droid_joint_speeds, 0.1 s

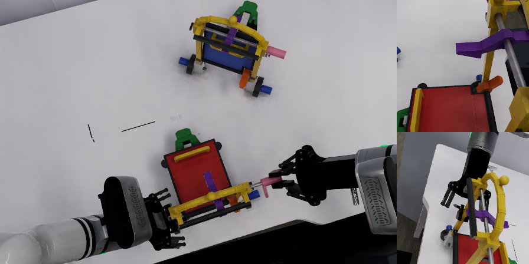R joints -1 80 -117 -104 93 47 -95, 253 -108 208, 23 72 -65, 93 3 36, 12. L joints -25 -87 138 83 87 41 -107, 249 64 118, 4 -66 -75, -100 -5 0, 10. Camera 163 50 978, 25 -7 -97, -27 -96 0

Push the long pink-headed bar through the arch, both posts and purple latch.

[0.00, 0.01, -0.01, 0.00, -0.01, -0.01, 0.00, 1.00, 0.00, 0.00, 0.00, 0.00, 0.00, 0.00, 0.00, 1.00]
